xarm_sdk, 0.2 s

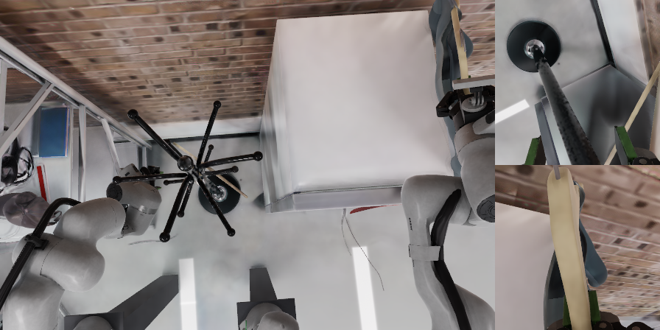R 641 -783 1684, 82 -28 -50, 0 -87 50, 14. L 561 106 958, 22 -21 -95, 94 -23 26, 63. Camera 380 -268 2419, 15 -1 -99, -7 -100 0
right.set_servo_cartesian([641.4, -783.1, 1684.0, 135.1, -45.3, 35.6])
right.set_gripper_position(133)
left.set_servo_cartesian([561.4, 105.6, 958.1, 164.7, 8.3, 74.0])
left.set_gripper_position(608)

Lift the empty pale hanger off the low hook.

right.set_gripper_position(4)
left.set_servo_cartesian([578.9, 100.0, 948.7, 165.0, 10.9, 71.7])
left.set_gripper_position(614)
